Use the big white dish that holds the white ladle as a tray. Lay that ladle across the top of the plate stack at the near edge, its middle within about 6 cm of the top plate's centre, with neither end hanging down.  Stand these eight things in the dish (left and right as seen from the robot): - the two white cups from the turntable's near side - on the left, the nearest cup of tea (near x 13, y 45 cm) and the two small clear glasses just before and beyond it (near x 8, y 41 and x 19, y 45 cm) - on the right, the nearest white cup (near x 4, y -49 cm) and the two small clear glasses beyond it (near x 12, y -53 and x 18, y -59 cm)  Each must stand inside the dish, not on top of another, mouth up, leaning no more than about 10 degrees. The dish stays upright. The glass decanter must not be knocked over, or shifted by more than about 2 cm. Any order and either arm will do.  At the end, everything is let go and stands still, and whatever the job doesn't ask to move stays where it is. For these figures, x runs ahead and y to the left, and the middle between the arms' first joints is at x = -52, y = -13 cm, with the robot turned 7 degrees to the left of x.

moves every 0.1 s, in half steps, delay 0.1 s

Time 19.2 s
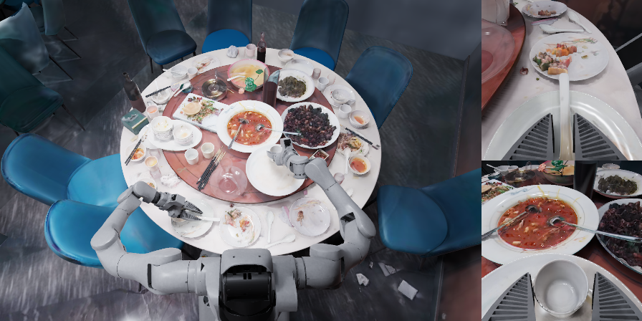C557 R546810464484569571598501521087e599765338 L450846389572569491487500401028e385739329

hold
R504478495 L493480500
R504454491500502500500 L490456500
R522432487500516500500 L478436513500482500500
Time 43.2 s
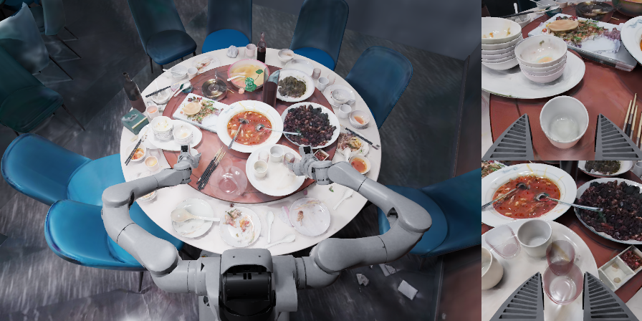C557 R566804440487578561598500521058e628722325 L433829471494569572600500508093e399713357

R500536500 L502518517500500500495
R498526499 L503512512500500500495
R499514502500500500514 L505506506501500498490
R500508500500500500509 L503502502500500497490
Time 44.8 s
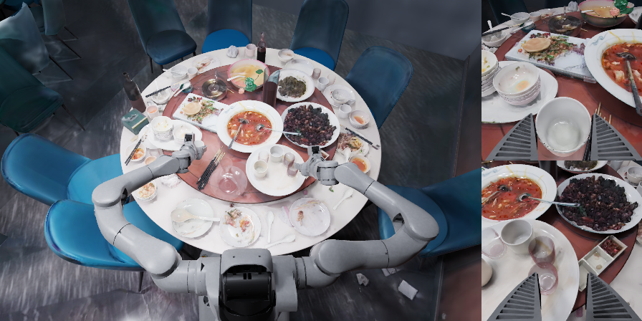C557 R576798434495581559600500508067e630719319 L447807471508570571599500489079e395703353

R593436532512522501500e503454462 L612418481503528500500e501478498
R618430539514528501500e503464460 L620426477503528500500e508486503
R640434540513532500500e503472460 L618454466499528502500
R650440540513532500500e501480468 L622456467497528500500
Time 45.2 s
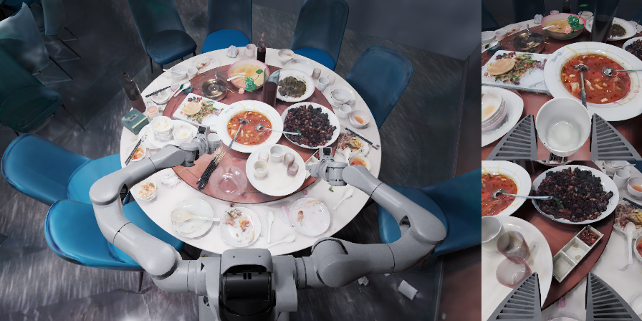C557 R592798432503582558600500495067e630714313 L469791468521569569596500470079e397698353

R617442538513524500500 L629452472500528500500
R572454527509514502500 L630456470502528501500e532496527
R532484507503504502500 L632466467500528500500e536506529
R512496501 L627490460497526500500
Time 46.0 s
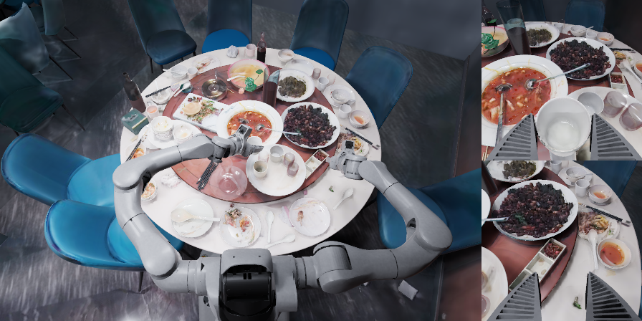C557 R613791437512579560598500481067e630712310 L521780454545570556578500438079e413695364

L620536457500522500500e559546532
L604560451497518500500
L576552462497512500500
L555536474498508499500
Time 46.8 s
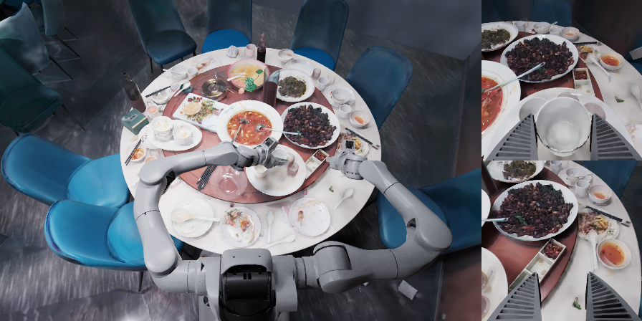C557 R613791437512579560598500481067e630712310 L548790443553570548567500426079e428704371

hold
R500500500500500500500 L502528501
L500554500
L501578496
L501588498
L502572497e506554499
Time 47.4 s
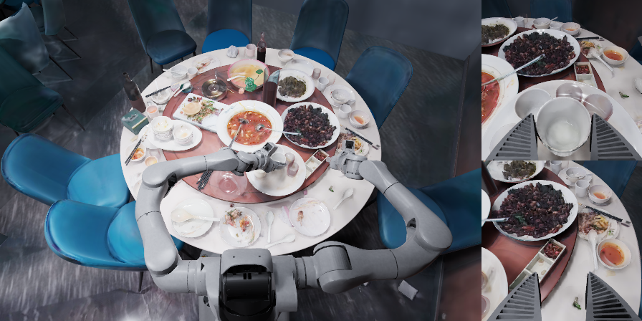C557 R613791437512579560598500481067e630712310 L547802444553569548567500426079e429709372

L502548497e503542500
L502532494
L501520496
L501508498500500500514
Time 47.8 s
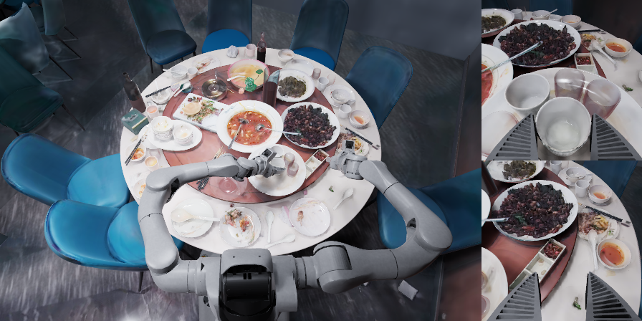C557 R613791437512579560598500481067e630712310 L547810443553570548567500426079e430716372

L500502500500500500510
L502500501500500500505
hold
hold
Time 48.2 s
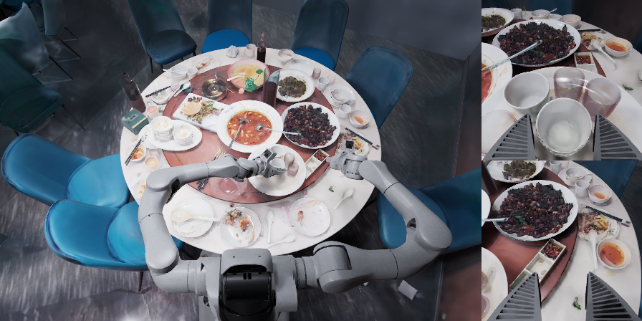C557 R613791437512579560598500481067e630712310 L548811443553570548567500426088e430716372

hold
L495476496
L492452494
L482414497502496501500
L476390499502490501500
L453388510502484501500e458466486
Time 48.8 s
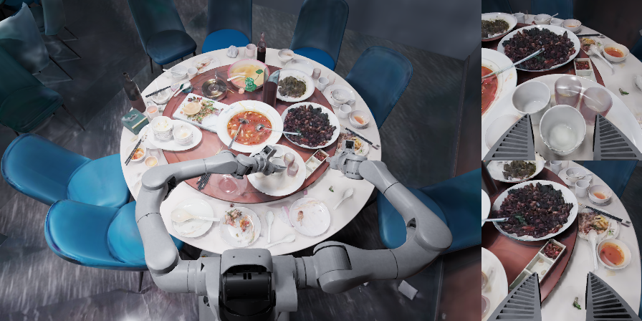C557 R613791437512579560598500481067e630712310 L546799442552570549569499427088e426712371

L430398520500480503500e450472483
L398432523498476503500
L379444532499474502500
L365464536500474503500
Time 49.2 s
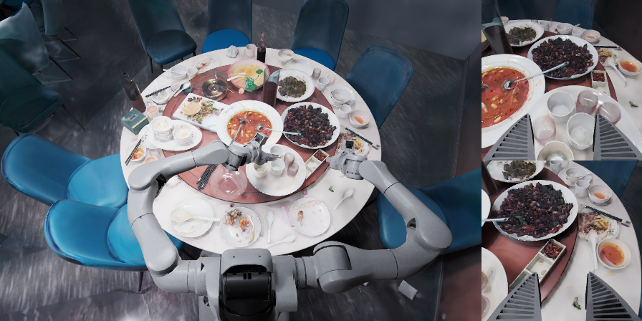C557 R613791437512579560598500481067e630712310 L531781445544570556579499439088e417705367

L358478539500474503500
L358494536499474502504
L356502535499472502500
L358512533497474500500
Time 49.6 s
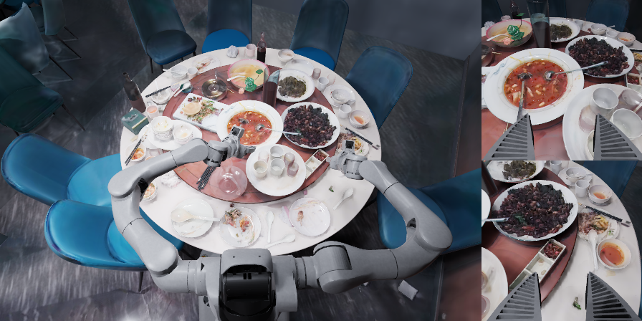C557 R613791437512579560598500481067e630712310 L503778453532571562589500454090e404703359

L359520532498476499500
L358528529500476500500e452520454
L361532526499476502500
L363546520496476502500
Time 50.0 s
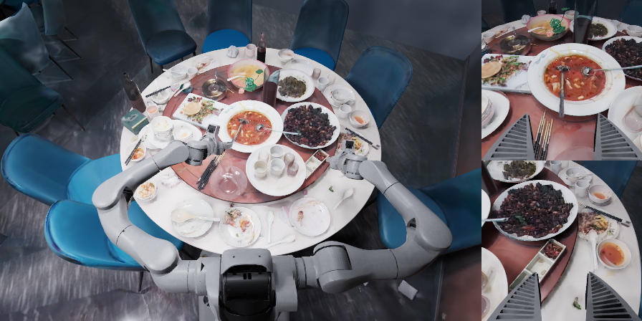C557 R613791437512579560598500481067e630712310 L475781459521571567595500470091e394705350

L362546521497478500500
L363550520497478500500
L360554517497478500500
L365556514498480499500e476528465
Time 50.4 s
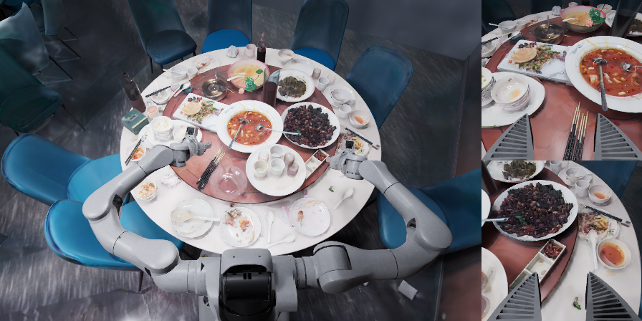C557 R613791437512579560598500481067e630712310 L449790464511573568599500484091e387708343

L364560511497480500500e480530467
L367582498494480501500
L370578497494482501500
L371572498497482500500
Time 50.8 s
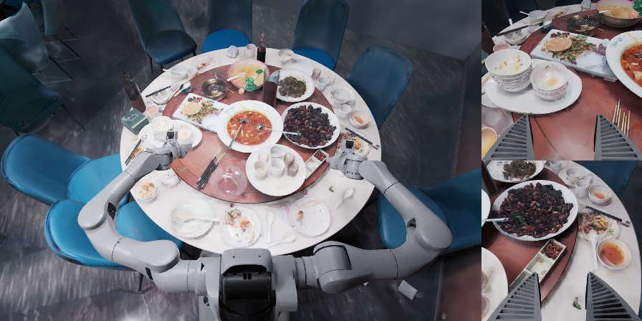C557 R613791437512579560598500481067e630712310 L422802466502573568600500497091e384712337

L372572497499482502500
L374578491500484500500
L377582488498484499500e495536486
L384582481497486500500e498538489
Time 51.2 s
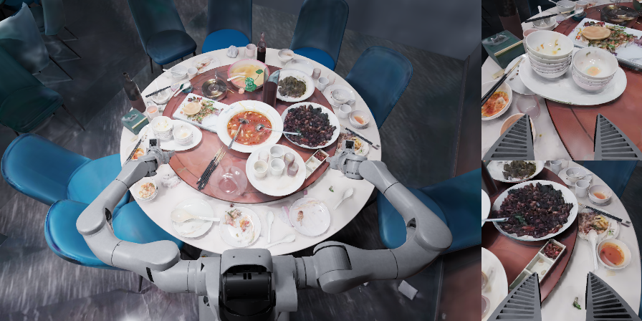C557 R613791437512579560598500481067e630712310 L397815467494573568600500509091e382716335

L400596467494488501500
L426572475497492500500
L448548483
L476524492
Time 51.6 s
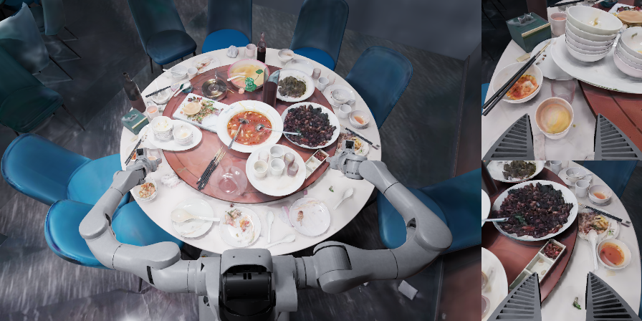C557 R613791437512579560598500481067e630712310 L379830463490574567599500515091e382721333

L492510497
hold
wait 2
L497514510
L493528522
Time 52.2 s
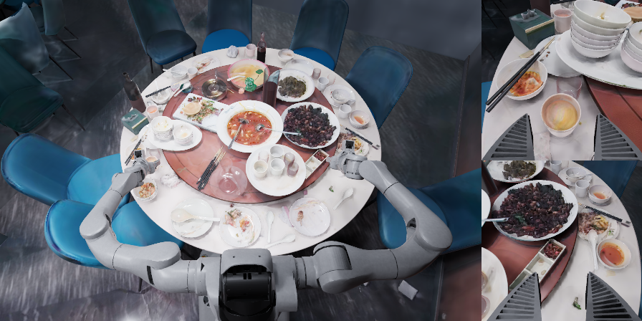C557 R613791437512579560598500481067e630712310 L377832462489574566599500516091e383723334

L494538531
L497542538
L500532533
L504522525
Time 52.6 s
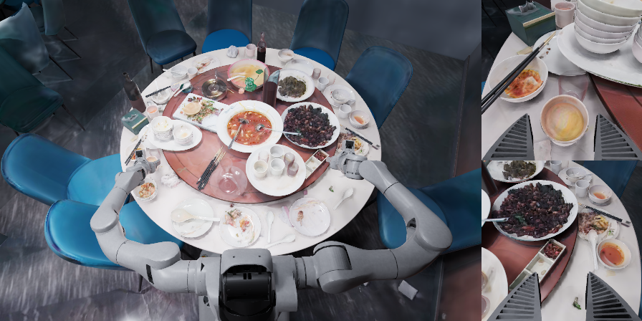C557 R613791437512579560598500481067e630712310 L375840468489574566599500516091e388727341

L501512518500498500495
L502508514500498500495
L501502508500500500490
L500500503500500500490
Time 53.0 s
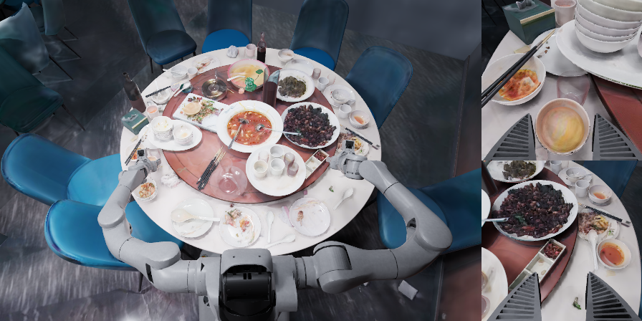C557 R613791437512579560598500481067e630712310 L375843471489574566599500517084e391730345

L500498503500500500490
L502498501500500500490
L502498501500500500495
L500498500500500500495
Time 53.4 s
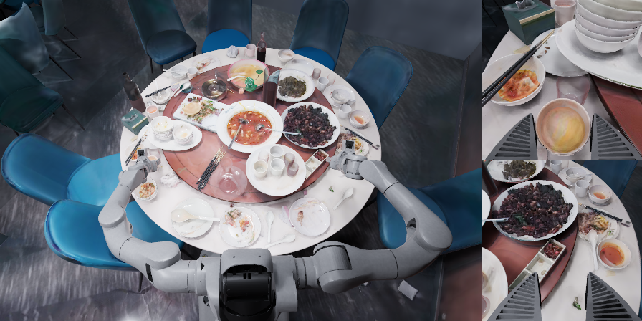C557 R613791437512579560598500481067e630712310 L375843471489574566599500516081e391730345

L500472500500500500495
L499446502500500500505
L498410503
L496386502
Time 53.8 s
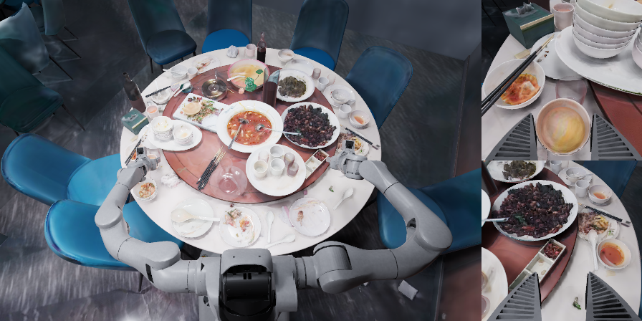C557 R613791437512579560598500481067e630712310 L376837471489575566599501516081e389726343

L512394504501502498500
L526412505501504498500e482478474
L569424502500508500500e487490478
L601448488499510502500
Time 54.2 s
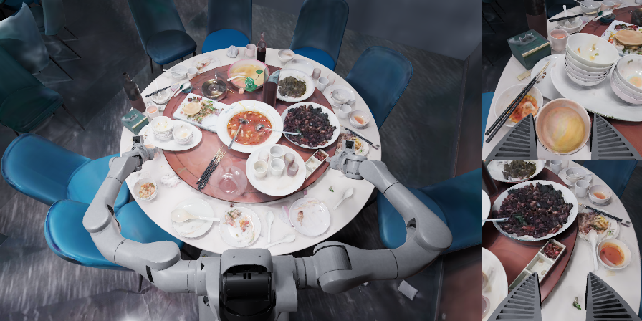C557 R613791437512579560598500481067e630712310 L380816472491574567599500514081e385719338

L630452487498510499500
L632444491500508500500
L638446493500510500500
L642446494500510500500
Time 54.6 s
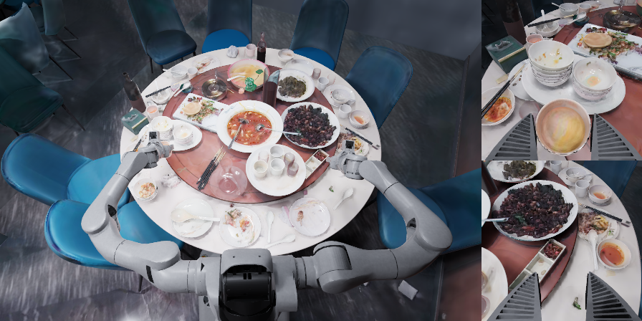C557 R613791437512579560598500481067e630712310 L405806470494575566600500509081e384718337

L643448492500510500500e518522526
L646450492503510500500e524526531
L651474478498510499500
L650466480500510497500
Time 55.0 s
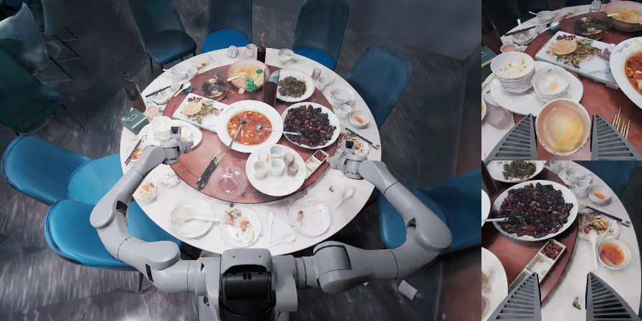C557 R613791437512579560598500481067e630712310 L432796468497574567600501503081e388720343

L645458486501508498500
L641462486501508498500
L632426501508506499500
L635412506511506498500
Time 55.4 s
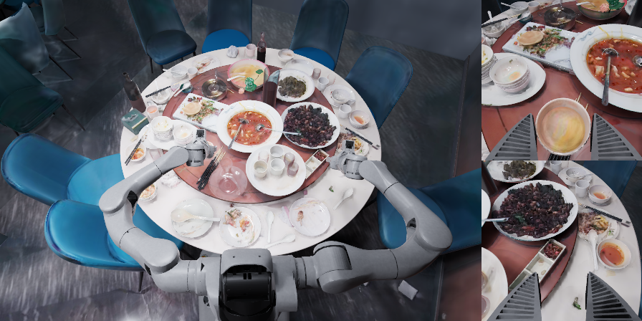C557 R613791437512579560598500481067e630712310 L461796461501577563600501497080e397712354

L645410504511508498500
L649424494508508499500
L650438483507508498500
L650448480506508499500
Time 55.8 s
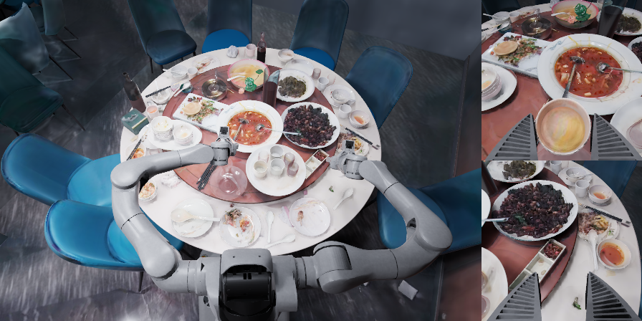C557 R613791437512579560598500481067e630712310 L488786458504576565600500493080e415691363

L647460470503508500500e621430516
L646466465503510500500
L646472459504510501500
L643484450503508500500e624460491
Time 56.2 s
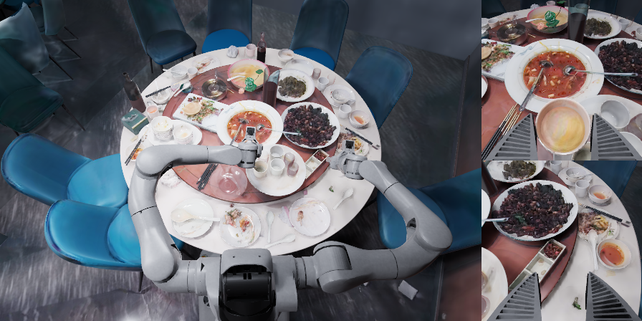C557 R613791437512579560598500481067e630712310 L520779450509575566599500487080e440678366

L637490440503508500500
L635492434503508500500
L618508419500508500500e610480467
L608514413502508501500e600484463
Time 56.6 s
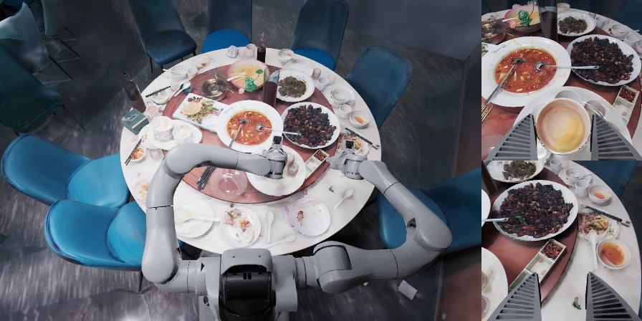C557 R613791437512579560598500481067e630712310 L542779438511575565599500483080e459675364

L573522432503512500500
L543534450501514498500
L516544475500518500500
L507550490500524500500e495502504
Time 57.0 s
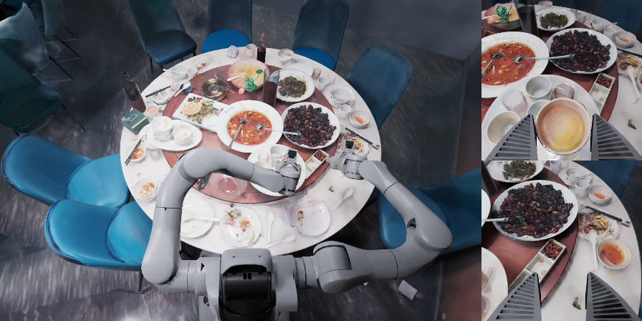C557 R613791437512579560598500481067e630712310 L555784426517574565597500475080e470674360

L500530497499516502500e496496499
hold
L503494500
L504496501
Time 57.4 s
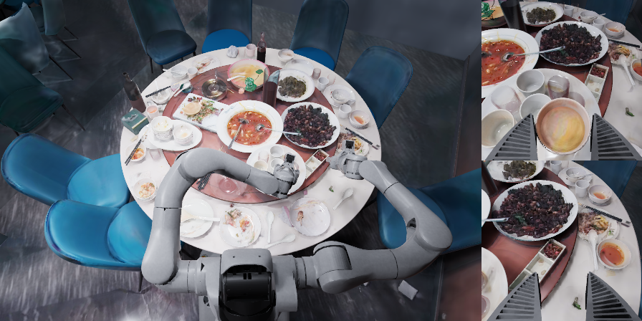C557 R613791437512579560598500481067e630712310 L555790425522575563594501466080e470674361

L504496501
L503498500
hold
hold
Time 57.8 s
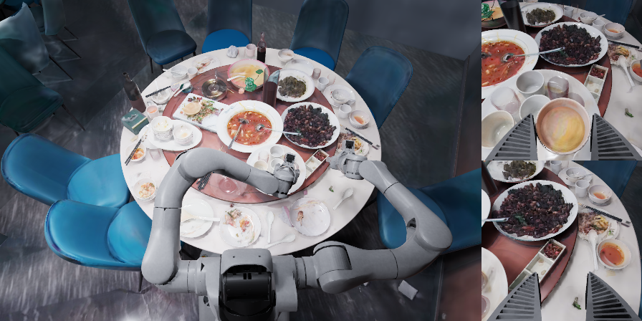C557 R613791437512579560598500481067e630712310 L555790426522574563594501466080e470675361

hold
L501524498
L501548496
L499576494
L501586496
L501574496
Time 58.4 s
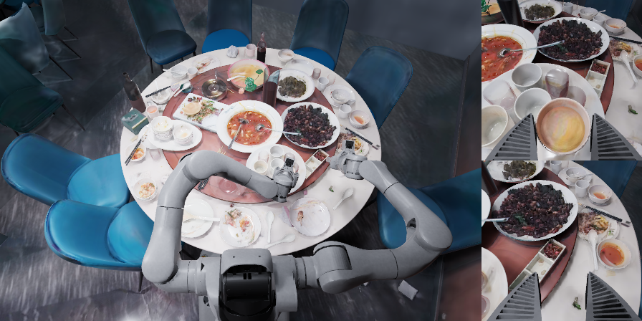C557 R613791437512579560598500481067e630712310 L556799426522574563594501466080e472680362

L502554494
L502534497
L500524497
L498514499501498498514
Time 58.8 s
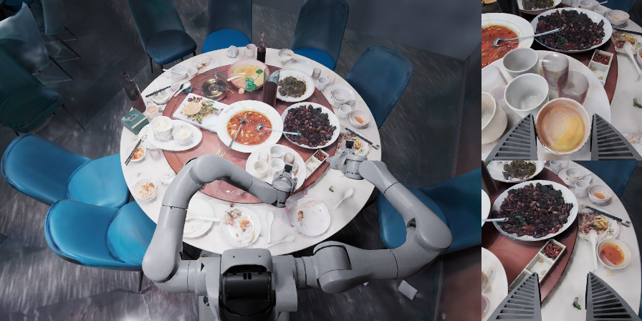C557 R613791437512579560598500481067e630712310 L556809425523574563594501466080e475687364

L497508500500498500509
L497506500500500500505
L496506499
L497506498
